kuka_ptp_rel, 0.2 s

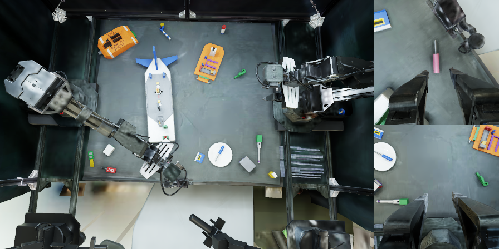R joints 1 -51 43 0 69 2, -5 -265 247, -1 47 -88, 100 0 -1, 33. L joints -30 18 16 -4 33 8, -242 65 59, -23 -30 -92, -81 59 0, 29. Camera -248 -16 963, 18 0 -98, 3 -100 0

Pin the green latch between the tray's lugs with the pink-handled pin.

R: GRIP(33.6)
L: PTP_REL {A1 -0.04, A2 0.35, A3 0.04, A4 -0.02, A5 -0.40, A6 -0.01}
L: GRIP(29.8)
